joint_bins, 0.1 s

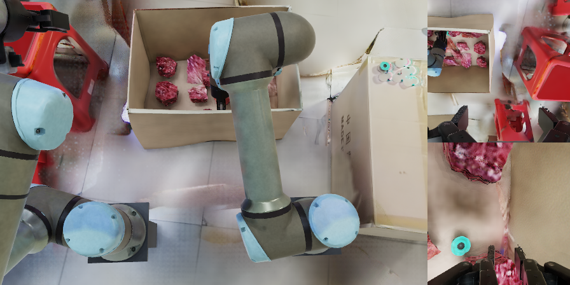R joints 99 -25 95 -130 -87 -81, 449 -47 96, -50 -3 -87, -87 1 50, 28. L joints 72 -127 112 -103 -82 -16, 368 322 814, 48 0 -88, 0 100 -1, 88. Camera -47 4 1377, 29 -1 -96, -4 -100 0

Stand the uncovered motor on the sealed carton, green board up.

128 127 128 128 127 143 136 128 128 128 128 128 128 255
